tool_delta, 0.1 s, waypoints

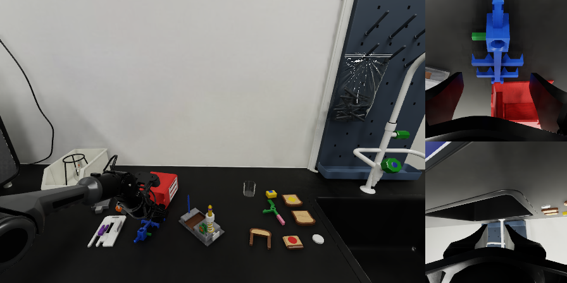R 389 428 160, 43 53 73, -86 -3 52, 25. L -204 481 514, 15 84 51, -96 0 28, 80. Camera 531, 0 39 92, 100 0 0

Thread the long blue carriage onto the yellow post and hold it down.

R500500499499499499499 L511500515501500500501
